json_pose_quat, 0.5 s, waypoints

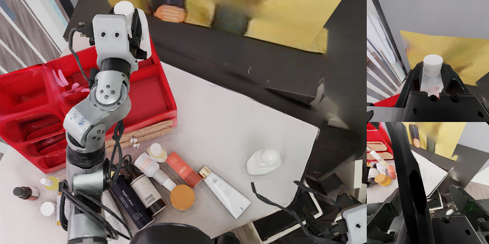R 176 -276 189, 75 33 -58, 37 -93 -5, 82. L 463 128 363, 99 0 -16, 0 -100 0, 32. Camera 119 1 952, 26 2 -97, 7 -100 0
{"right": {"position": [0.176, -0.276, 0.189], "rotation": [0.110, -0.874, -0.158, -0.447], "gripper": 0.082}, "left": {"position": [0.463, 0.128, 0.363], "rotation": [0.001, -0.762, 0.000, -0.647], "gripper": 0.032}}

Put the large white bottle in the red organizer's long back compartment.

{"left": {"position": [0.464, 0.134, 0.369], "rotation": [0.001, -0.756, -0.004, -0.654], "gripper": 0.000}}
